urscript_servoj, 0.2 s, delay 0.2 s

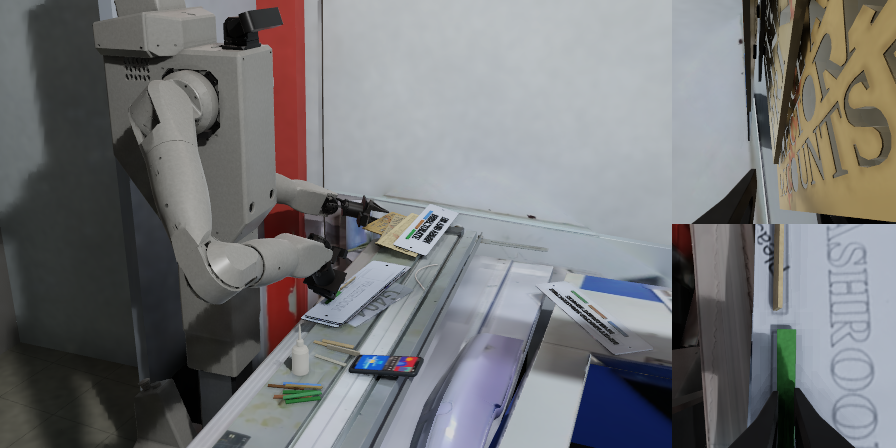R joints -44 -38 96 113 -46 -43 -1, 296 92 30, 1 54 -84, 99 -14 -7, 10. L joints -38 21 41 -81 -56 -18 -10, 244 769 33, 87 42 -26, -24 -11 -97, 34. Camera 936 -1583 896, -33 88 -34, 94 35 0
servoj([-0.7626, -0.6583, 1.6682, 1.9680, -0.8098, -0.7567, -0.0177]) # right
rq_move(227) # right
servoj([-0.6607, 0.3619, 0.7136, -1.4187, -0.9845, -0.3150, -0.1694]) # left
rq_move(158) # left

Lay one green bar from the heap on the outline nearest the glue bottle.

servoj([-0.7588, -0.6625, 1.6700, 1.9691, -0.8063, -0.7535, -0.0167]) # right
rq_move(187) # right
rq_move(160) # left
